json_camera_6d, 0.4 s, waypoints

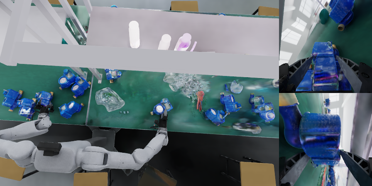R 212 147 1352, 15 -94 30, 12 -29 -95, 72. L -808 71 1353, -32 -72 61, 62 32 71, 70. Camera 1433, 0 -20 -98
{"right": {"position": [0.212, 0.147, 1.352], "rotation": [-0.981, -0.182, -0.067, 0.118, -0.286, -0.951], "gripper": 0.072}, "left": {"position": [-0.808, 0.071, 1.353], "rotation": [0.714, -0.611, -0.343, 0.621, 0.325, 0.714], "gripper": 0.070}}

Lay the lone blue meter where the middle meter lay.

{"right": {"position": [0.210, 0.145, 1.345], "rotation": [-0.981, -0.185, -0.057, 0.110, -0.290, -0.951], "gripper": 0.032}, "left": {"position": [-0.803, 0.076, 1.349], "rotation": [0.710, -0.617, -0.340, 0.627, 0.332, 0.705], "gripper": 0.071}}
